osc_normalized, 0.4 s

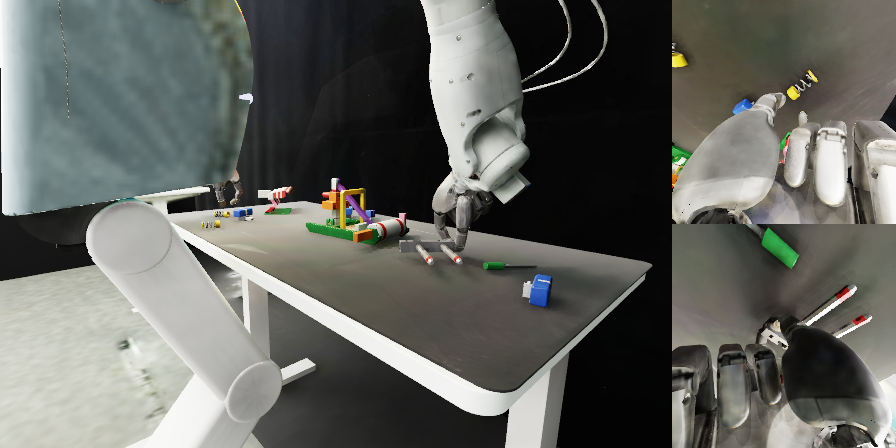R 473 -323 24, 18 -7 -98, -65 -76 -7, 12, tips -33 -86 198, -30 -102 197, -18 -75 101, 2 -78 93, 20 -85 82. L 320 422 50, -10 15 -98, 83 55 0, 34, tips -48 79 196, -47 123 198, -21 77 100, 0 79 94, 18 86 83. Camera -139 -683 200, 63 75 -19, 77 -64 0

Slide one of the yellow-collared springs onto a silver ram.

[0.014, 0.056, 0.198, 0.000, 0.000, 0.000, 1.00, 0.000, 0.000, 0.000, 0.000, 0.000, 0.000, 0.000, 0.000, 0.000, 0.000, 0.000, 0.000, 0.000, 0.000, 0.000, 0.000, 0.000, 0.000, 0.000, 0.000, 0.000, 0.30, 0.000, 0.000, 0.000, 0.000, 0.000, 0.000, 0.000, 0.000, 0.000, 0.000, 0.000, 0.000, 0.000, 0.000, 0.000]
